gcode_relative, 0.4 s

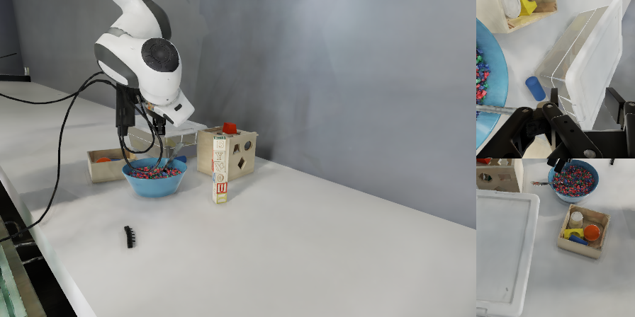R 486 13 176, 41 73 -55, 27 48 83, 54. Camera 43 -746 356, 69 66 -31, 70 -71 6

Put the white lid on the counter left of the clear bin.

G91 G1 X-0.1 Y-0.2 Z-0.4 A0.2 B0.1 C-0.1 S54.4
